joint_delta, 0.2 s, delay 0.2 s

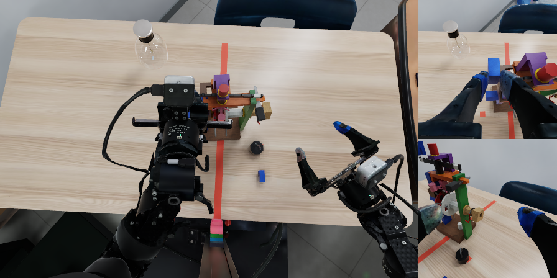R joints -26 52 -7 89 32 26 38, 277 -198 230, 81 59 0, 59 -81 -1, 92. L joints -10 -3 31 125 20 26 78, 335 71 288, 86 3 -50, 3 -100 -2, 14. Camera 143 19 762, 22 1 -98, 6 -100 0

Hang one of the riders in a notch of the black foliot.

R500500500500500500500501 L510493502498495504486486
